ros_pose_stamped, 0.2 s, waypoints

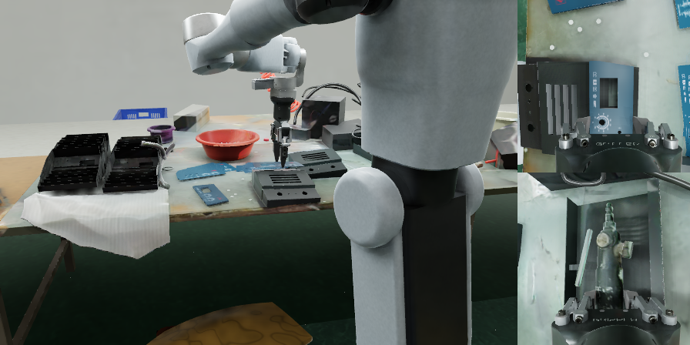R 478 -484 43, 27 31 -91, -14 -93 -35, 38. L 501 -19 69, -5 7 -100, 96 -26 -7, 60. Camera -522 625 449, 82 -46 -32, -49 -87 0
right_pose: {position: {x: 0.4775, y: -0.4836, z: 0.0428}, orientation: {x: -0.973, y: 0.094, z: -0.125, w: 0.169}}
right_gripper: {position: 0.0375}
left_pose: {position: {x: 0.5007, y: -0.0194, z: 0.0686}, orientation: {x: -0.795, y: -0.605, z: -0.003, w: 0.044}}
left_gripper: {position: 0.0603}

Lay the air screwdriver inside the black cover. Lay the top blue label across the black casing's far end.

right_pose: {position: {x: 0.4771, y: -0.4843, z: 0.0429}, orientation: {x: -0.973, y: 0.094, z: -0.124, w: 0.169}}
right_gripper: {position: 0.0000}
left_pose: {position: {x: 0.5011, y: -0.0191, z: 0.0683}, orientation: {x: -0.798, y: -0.601, z: 0.001, w: 0.046}}
left_gripper: {position: 0.0548}
